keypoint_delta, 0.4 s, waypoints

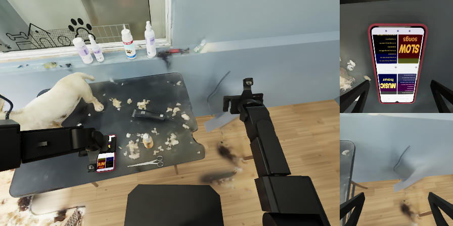R 289 530 379, 7 56 82, 99 -12 0, 99. L -298 668 189, -2 100 0, -99 -2 -14, 98. Base. Camera 709, 0 87 50, 100 0 0

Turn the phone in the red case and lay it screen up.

R500500500496501500504499500 L503445469497499498506499499 B500500500
